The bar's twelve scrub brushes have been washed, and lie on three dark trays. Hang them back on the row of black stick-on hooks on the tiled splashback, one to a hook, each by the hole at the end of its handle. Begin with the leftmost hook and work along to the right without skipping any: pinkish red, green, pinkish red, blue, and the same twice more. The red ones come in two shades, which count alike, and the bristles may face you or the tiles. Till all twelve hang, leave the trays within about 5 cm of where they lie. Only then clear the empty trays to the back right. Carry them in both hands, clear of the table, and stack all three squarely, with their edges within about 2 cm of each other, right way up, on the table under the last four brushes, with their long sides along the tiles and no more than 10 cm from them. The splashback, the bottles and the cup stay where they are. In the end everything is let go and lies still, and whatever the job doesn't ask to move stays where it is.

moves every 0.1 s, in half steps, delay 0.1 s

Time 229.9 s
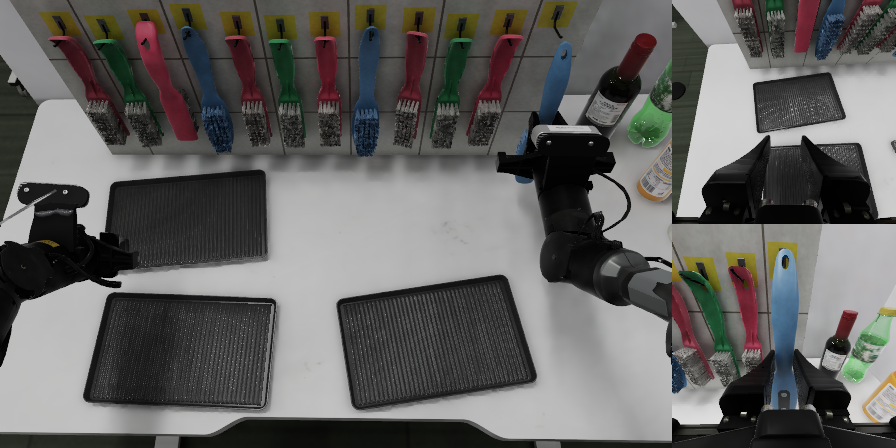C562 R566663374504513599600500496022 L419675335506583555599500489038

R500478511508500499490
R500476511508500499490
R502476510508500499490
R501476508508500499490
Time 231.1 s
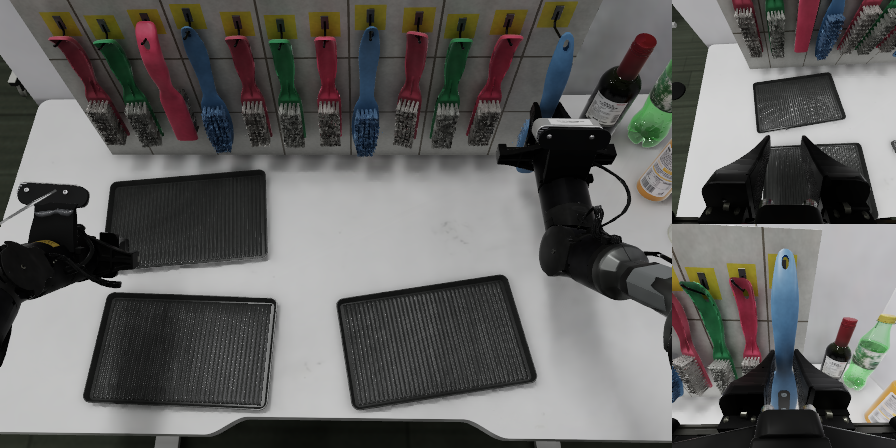C562 R566660376504509599600500496022 L419675335506583555599500489038

hold
R496502501
R493504505499498498490
R497504508
R499506509
R500506504
R501506502
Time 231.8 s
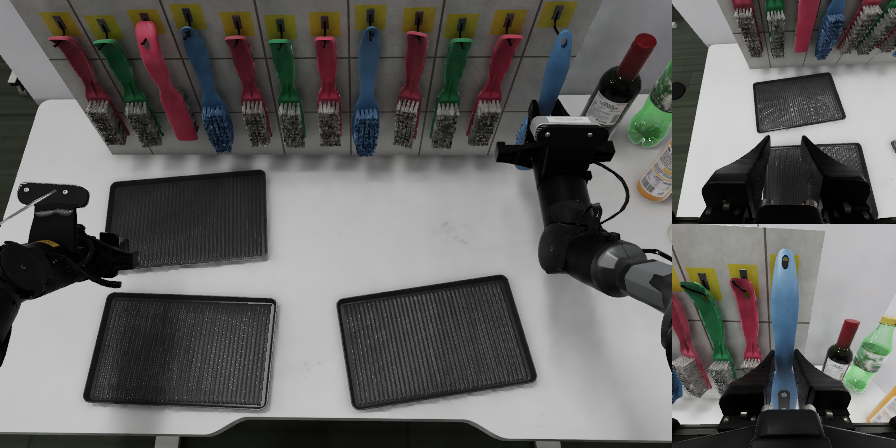C562 R566660377504508600600499496022 L419675335506583555599500489038

R501506502
R501506502
R500506500
R500504500
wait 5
R500504504498502501490
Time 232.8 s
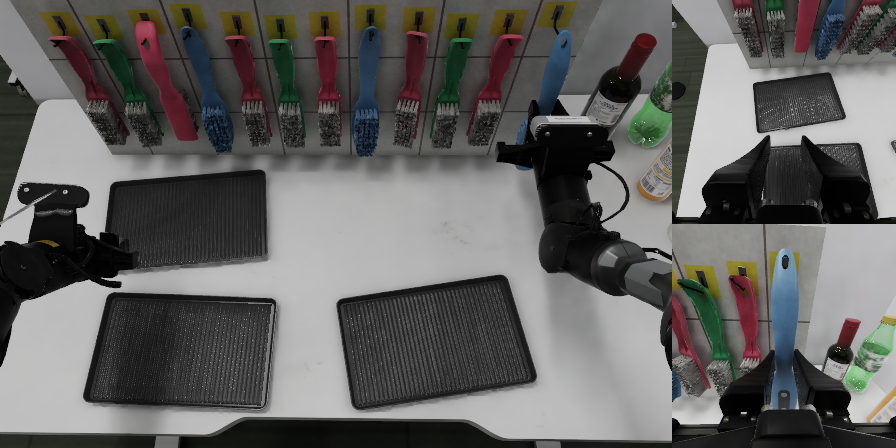C562 R566660378504509600600499496022 L419675335506583555599500489038

R500504511
R500504511
R501504508
R502506510
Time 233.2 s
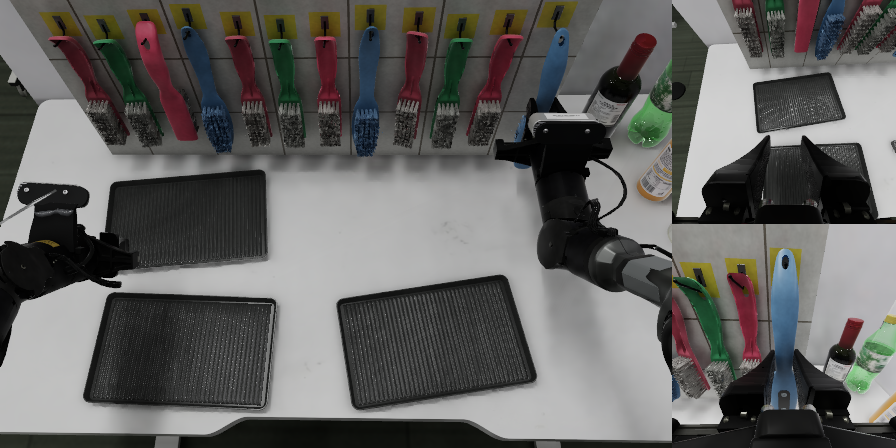C562 R566661379503509599600499497022 L419675335506583555599500489038

R503504512
R502506516
R504506520501504502490
R504506516
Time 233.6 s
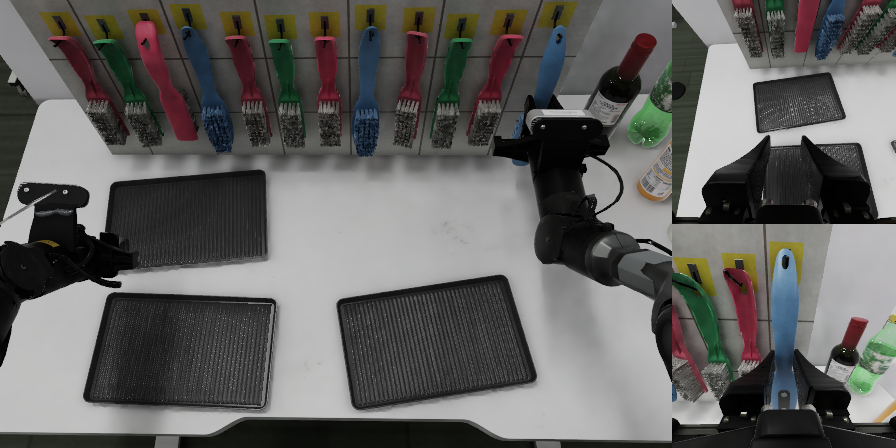C562 R565662381504510599600499496022 L419675335506583555599500489038

R505506513
R505506513
R505504513
R505504513
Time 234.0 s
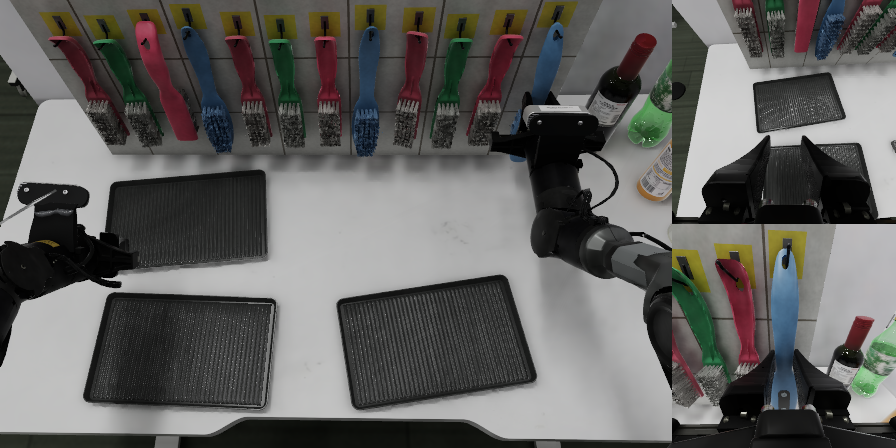C562 R565663384504510599600500496022 L419675335506583555599500489038

R505504513
R504504509
R504502505
hold
